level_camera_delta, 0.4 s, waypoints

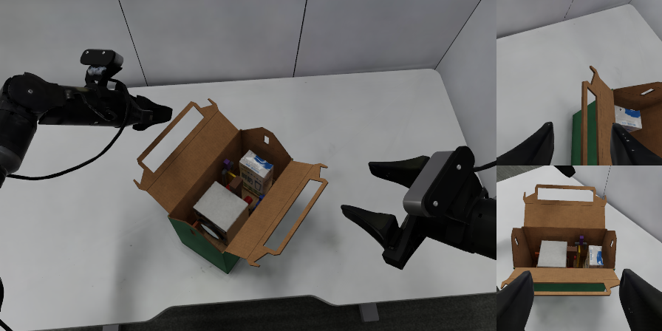R 143 441 188, -68 51 53, 58 -6 81, 60. L -162 568 395, 65 65 39, 74 -43 -52, 39. Camera 845, 0 89 45, 100 0 0

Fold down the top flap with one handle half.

R500501500500500500500 L501507494494502498501
